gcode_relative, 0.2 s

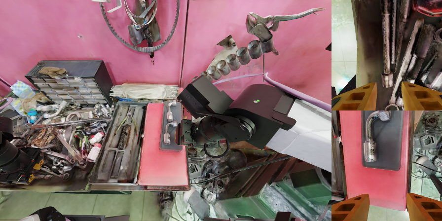R 237 -64 178, 26 25 -93, 3 -97 -25, 39. L 154 461 73, -9 19 -98, 100 0 -9, 25. Camera 57 1 557, 61 1 -79, 1 -100 -1

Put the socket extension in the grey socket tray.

T1 G91 G1 X0.0 Y0.3 Z-0.2 A0.0 B0.0 C0.0 S39.6
